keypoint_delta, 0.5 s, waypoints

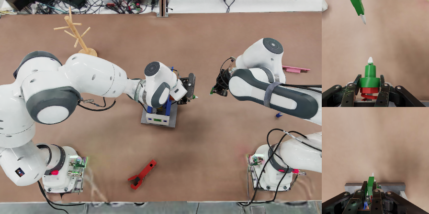R 253 823 389, -25 97 4, -13 0 -99, 12. L 142 941 402, 53 85 4, -16 14 -98, 40. Camera 1039, 0 94 34, 100 0 0

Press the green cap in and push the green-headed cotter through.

R501500501498500487501500510 L474512505498498541486510463
